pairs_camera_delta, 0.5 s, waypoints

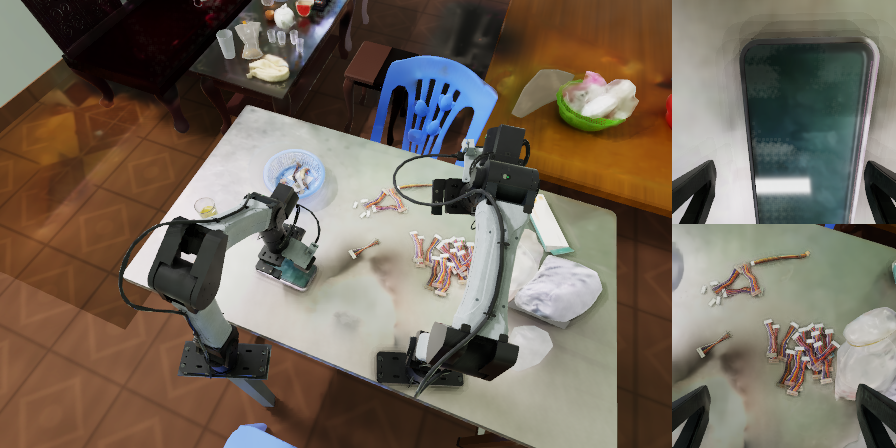R 256 -46 786, 3 4 100, 100 5 -3, 97. L -131 97 1019, 13 54 83, -43 79 -44, 98. Camera 956, 1 -52 -85

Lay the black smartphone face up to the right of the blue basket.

R: position x=+0 y=+0 z=+0 rotation rx=+0.0 ry=+0.0 rz=+0.0 grip=+1 | L: position x=-5 y=+20 z=+13 rotation rx=-2.8 ry=-1.3 rz=+0.2 grip=+1
